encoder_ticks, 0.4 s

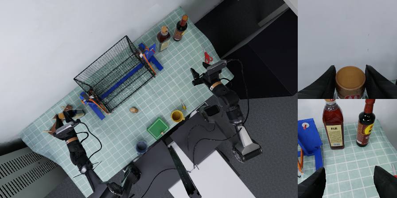R joints -15 43 -46 1 42 -1, 246 -346 287, 79 -17 -59, -21 -98 0, 59. L joints 15 96 -56 51 -33 -43, 489 337 239, 96 -14 -23, -15 -99 -1, 33. Camera 252 -44 1085, 3 -2 -100, -63 -78 0
1875,2535,1526,2061,2524,2034,59,2219,3139,1416,2624,1669,1564,33

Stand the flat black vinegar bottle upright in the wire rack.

1875,2535,1526,2061,2524,2034,60,2219,3144,1412,2633,1674,1553,0
